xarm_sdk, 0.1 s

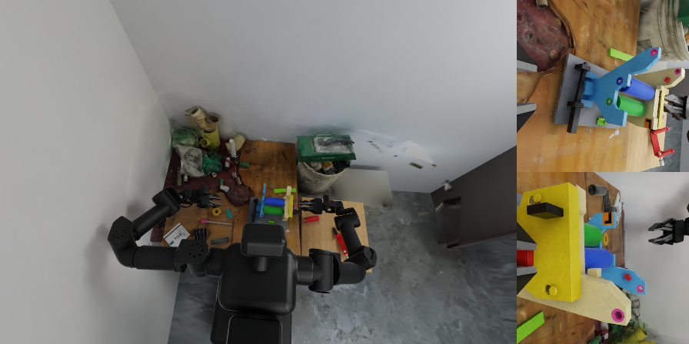R 390 -225 147, 6 95 -30, 100 -6 0, 16. L 339 251 221, 15 -76 -63, -98 -20 0, 30. Camera -85 14 1424, 47 2 -88, 9 -100 2
right.set_servo_cartesian([389.9, -224.8, 147.0, -179.5, -72.8, 86.2])
right.set_gripper_position(125)
left.set_servo_cartesian([338.9, 251.1, 221.0, 179.9, -51.1, -78.5])
left.set_gripper_position(238)

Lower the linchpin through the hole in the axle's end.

right.set_servo_cartesian([390.5, -219.0, 148.5, -183.3, -73.0, 90.8])
right.set_gripper_position(0)
left.set_servo_cartesian([339.0, 251.1, 221.2, 180.0, -51.1, -78.6])
left.set_gripper_position(242)
